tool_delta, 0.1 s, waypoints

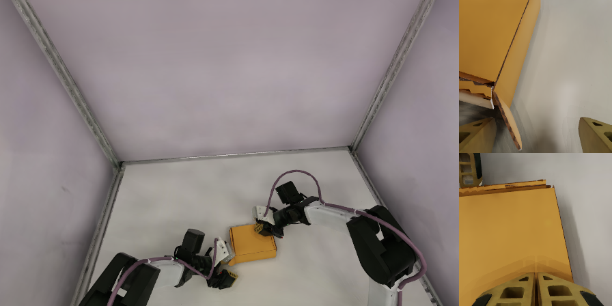R 77 831 387, -74 68 -3, -4 0 100, 0. L -20 860 262, 81 58 8, 31 -30 -90, 58. Camera 884, -2 73 68, 100 3 0

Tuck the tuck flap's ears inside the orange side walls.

R497496500501499502500 L505500499498502504501
